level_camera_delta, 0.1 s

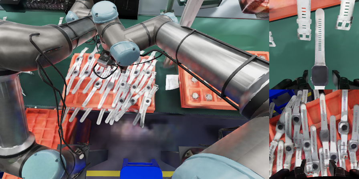R -86 591 362, 1 100 0, -90 1 44, 50. L -245 736 673, 0 100 0, -96 0 28, 53. Camera 755, 0 92 39, 100 0 0

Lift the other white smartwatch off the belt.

R500500500500500500501 L500505500500500500459
